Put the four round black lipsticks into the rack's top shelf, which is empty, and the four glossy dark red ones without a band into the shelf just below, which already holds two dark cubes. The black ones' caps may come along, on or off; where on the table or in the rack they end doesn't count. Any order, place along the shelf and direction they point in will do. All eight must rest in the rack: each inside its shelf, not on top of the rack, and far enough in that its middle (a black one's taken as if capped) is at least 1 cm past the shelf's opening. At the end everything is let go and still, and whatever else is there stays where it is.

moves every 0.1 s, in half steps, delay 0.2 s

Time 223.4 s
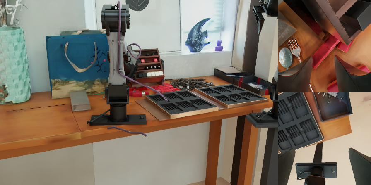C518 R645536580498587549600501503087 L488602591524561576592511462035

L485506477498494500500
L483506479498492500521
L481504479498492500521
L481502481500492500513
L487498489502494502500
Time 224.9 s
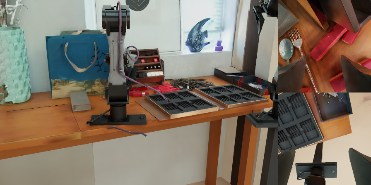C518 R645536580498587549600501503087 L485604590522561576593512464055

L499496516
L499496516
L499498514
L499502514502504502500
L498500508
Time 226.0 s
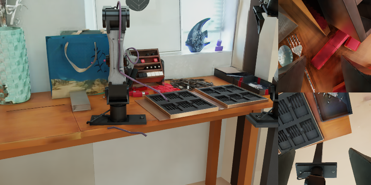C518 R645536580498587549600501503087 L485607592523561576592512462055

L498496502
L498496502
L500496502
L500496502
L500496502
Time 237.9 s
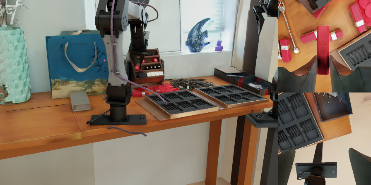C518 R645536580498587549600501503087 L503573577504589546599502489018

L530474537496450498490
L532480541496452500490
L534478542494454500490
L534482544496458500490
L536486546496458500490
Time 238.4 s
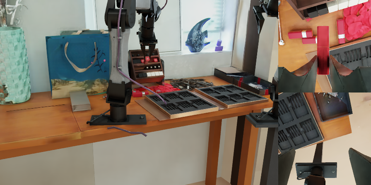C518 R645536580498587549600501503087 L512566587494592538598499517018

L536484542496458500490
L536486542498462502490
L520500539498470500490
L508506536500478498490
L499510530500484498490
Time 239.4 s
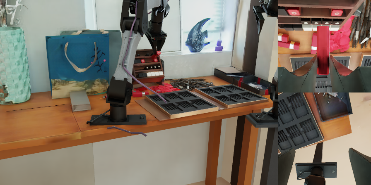C518 R645536580498587549600501503087 L521564602491594532591494542018

L495508516504500502490
L495508514
L494510506
L494510500498500506490
L494510500498500506490
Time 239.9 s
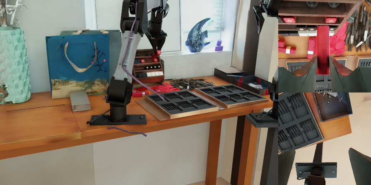C518 R645536580498587549600501503087 L522564605493593536590491542018

L492508500498500506490
L494508500498500506490
L494508500
L494508500
L494508500
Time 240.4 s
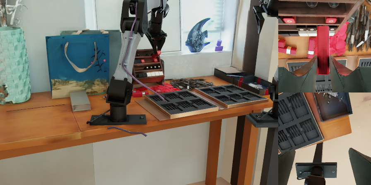C518 R645536580498587549600501503087 L522564605493593535591491541018

L494506500
L494506498
L494506498
L494506500
L494506500
L494506500
L494506500
L494506500
L494506498
L494504498
L494502498
L494502498
L494502498
L494502498
L494502498
L496502498
L496502498
L498502498
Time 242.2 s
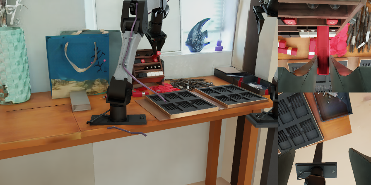C518 R645536580498587549600501503087 L521565606492593535591492541018

L498502496
L496504498498500502508
L492508500
L490510502
L486512505496498502500
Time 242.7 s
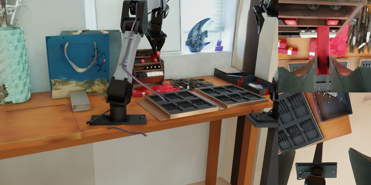C518 R645536580498587549600501503087 L521565606492593535591493541019

L486516509
L488518511
L492512510
L495508512
L495508516
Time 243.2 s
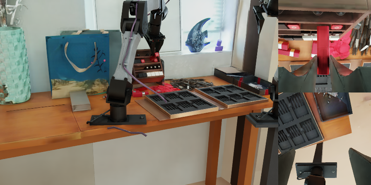C518 R645536580498587549600501503087 L519567607490594533591495542019

L495508516
L495508516
L497506516
L497506514
L497508516
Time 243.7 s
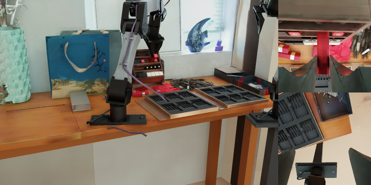C518 R645536580498587549600501503087 L518569609490594533591495542019

L497508516
L499506516
L499506514
L497506516504502496500
L497506514
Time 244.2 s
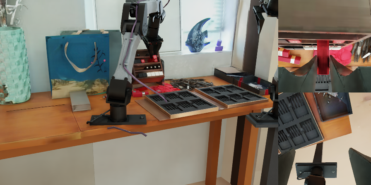C518 R645536580498587549600501503087 L517571611489594533591496542019

L496510510
L494516506
L496518506
L496516504
L498514500
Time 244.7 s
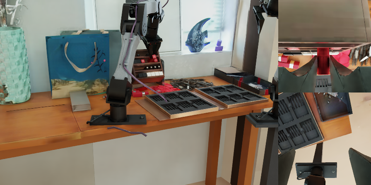C518 R645536580498587549600501503087 L516571614491593536591493541018

L500512498496500498514
L502512498496500498511
L502512498496500498507
L502510498
L502510498
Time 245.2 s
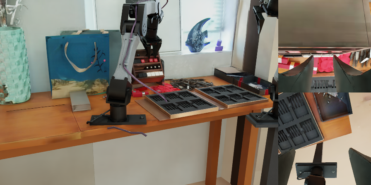C518 R645536580498587549600501503087 L516572615490593536591494541030

L502508498
L502508498
L500508498
L500508498
L502508498
L502508498
L502508498
L502508498
L502508498
L502508498
L502506498
L500504498
L500504498
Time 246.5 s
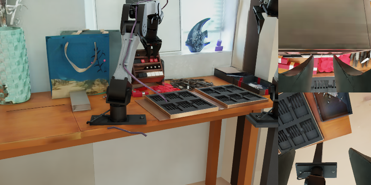C518 R645536580498587549600501503087 L516573615491593535591493541030

hold
hold
hold
hold
hold
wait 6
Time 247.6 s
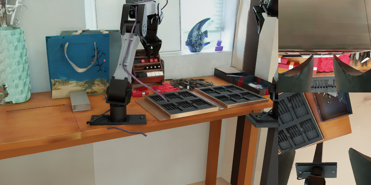C518 R645536580498587549600501503087 L516573614491593534591493541030

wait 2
L503488472498498504500
L503476444494496508500
L503468446498494508500
L504450460514500505500
L503448472526508503500
L499454476530512503500
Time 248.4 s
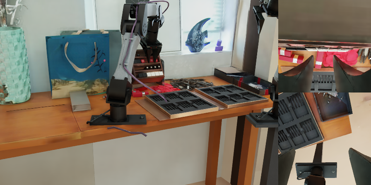C518 R645536580498587549600501503087 L516576608488595528591499542030

L497460474530516503500
L490478464534522504505
L484492455540526506505
L477498445541530510506
L475500443541530512500
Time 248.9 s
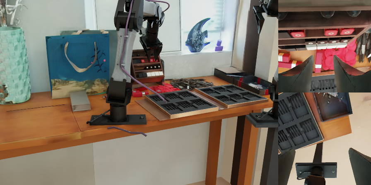C518 R645536580498587549600501503087 L516575604494587550594488533034

L482500453535528510500
L490500458526526509500
L496498468522524505500
L503496470522524503500
L492502464530526503508
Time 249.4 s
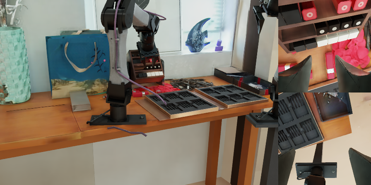C518 R645536580498587549600501503087 L512579595501573568598485515037

L480508461536526502508
L470522449538530506500
L465532448540532508500
L461540446536532508516
L461546448534532508516
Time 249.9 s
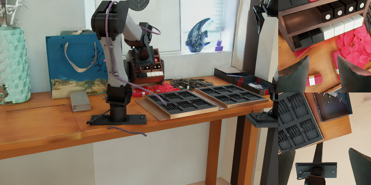C518 R645536580498587549600501503087 L507585588512553584598483497044

L476534461526530509510
L486540467518528509500
L493536474514526507500
L491540476510524506500
L502528496506520504500
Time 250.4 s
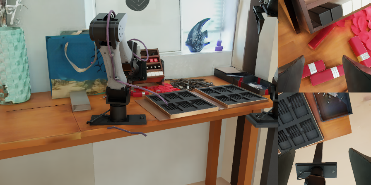C518 R645536580498587549600501503087 L499594581521537591598488482060

L511510514506516504500
L513496523506512502500
L509490526508508502500
L507482530510506502500
L507476530510506502500
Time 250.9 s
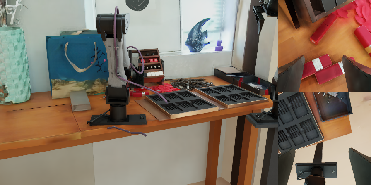C518 R645536580498587549600501503087 L498600580527536589596489476060

L507476530510504502500
L508476534510504500500
L506480534510504500500
L505480530508504500500
L505476526510504502500
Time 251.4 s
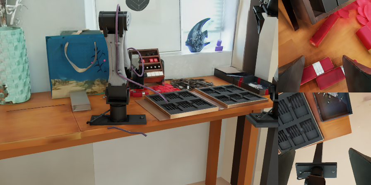C518 R645536580498587549600501503087 L498602582527536589596490475060

L507470524510504502500
L507470522510504502500
L507470522510502500500
L507472522510502500500
L507472522510502500500
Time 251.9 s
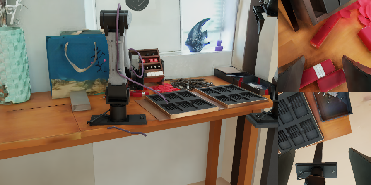C518 R645536580498587549600501503087 L498603583528537589596490474060

L507472522510502500500
L507472520508502500500
L507472520508502500500
L507472520510502500500
L507470520510502500500
L507472520510502500500
L507472520510502500500
L507472520508502500500
L507474520508502500500
L507472520508502500500
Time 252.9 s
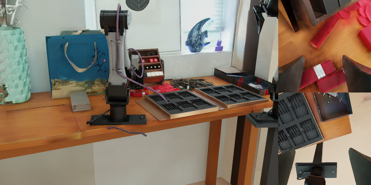C518 R645536580498587549600501503087 L498603583528536589596490474060

L507472520508502500500
L507472520508502500500
L507470520510502500500
L507470520510502500500
L505474518508502500500
L505476516508502500500
L505476516508502500500
L505478512508502500500
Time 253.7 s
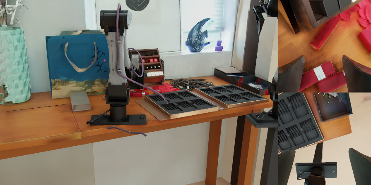C518 R645536580498587549600501503087 L498602584528536589596490474060

L505478512508502500500
L509480518506504500500
L513480521506506500500
L517480525506506500500
L517486521506506500500
L515490521504506500500
L515492523
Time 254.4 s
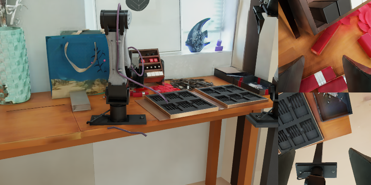C518 R645536580498587549600501503087 L498601586528535589596490474060

L515490523504504500500
L515490523502506500495
L515492523502504500495
L513494521502504500495
L513500517500504500495
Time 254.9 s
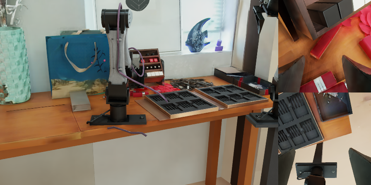C518 R645536580498587549600501503087 L499602589528536589596490473056

L513498521
L513494521
L513494521502504500500
L513494521
L513494521502504500500
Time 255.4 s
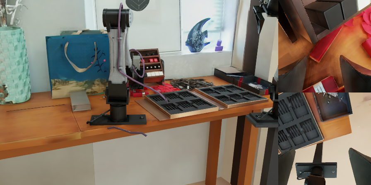C518 R645536580498587549600501503087 L500605590529539588596490473052

L511502514498504500500
L511500512498504500500
L510506510496504502500
L512510507496504502500
L512512505494504500500
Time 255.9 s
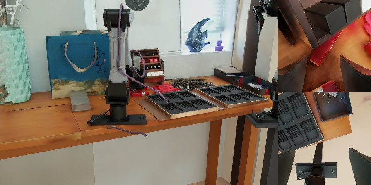C518 R645536580498587549600501503087 L500606592529541587596489473052

L506508506498502500500
L500500500500500500500
L500500500
hold
hold
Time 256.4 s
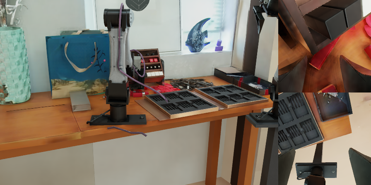C518 R645536580498587549600501503087 L500606593529541587596489473052

L504496502
L504492506502502500500
L502492508
L504492508
L504492506
L504492506
L504492506
L504492506
L504492506
L504492506
L504492506
L504492506
L504492508
L504492506
L502492508
L502492508
L502492506
L504492506
L504492506
L504492506
L502492506
L502492506
L504494506
L504492506
L504492506
L502492506
L502492508
L503486514506500500500
L505480518508500500500
L505480518506500500500
L503482518506500500500
L501484514
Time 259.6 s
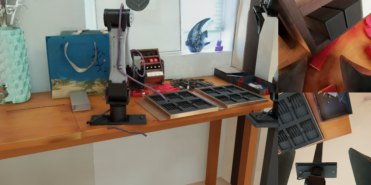C518 R645536580498587549600501503087 L501606593529540587596490473052

L501488512
L503488512
L503488512
L500488510
L500488510
L502488510
L502488510
L502488510
L500488510
L500488510
L500488510
L502488510
L502488510
L500490510
L500490508
L502492508
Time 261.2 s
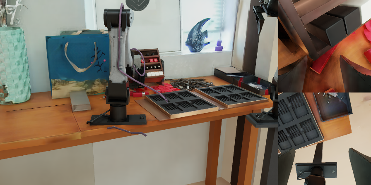C518 R645536580498587549600501503087 L501605595529539587596490473052

L502492508
L500492508
L500492508
L500492508
L500492508
L500492508
L500494506
L502496502
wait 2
L500502500
L500508498498500500500
L500508498
L500508498
L500506498
L500506498
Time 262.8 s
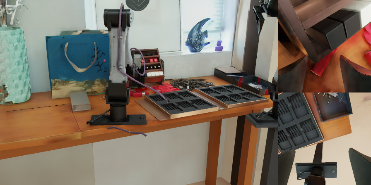C518 R645536580498587549600501503087 L501605595529539587596490473051

L500504500
L500504500
L500504500
L500504500
L500504500
L500504498
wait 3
L500508498
L500512496496500500500
L500512496
L500506496
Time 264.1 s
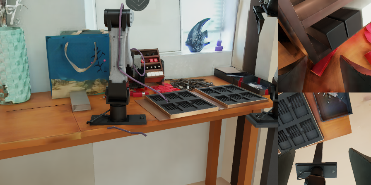C518 R645536580498587549600501503087 L501606595529540587596490473051

L500506496
L500504496
L500504496498500500495
L500504496498500500495
L500504496498500500494
L500504496498500500494
L500504496498500500494
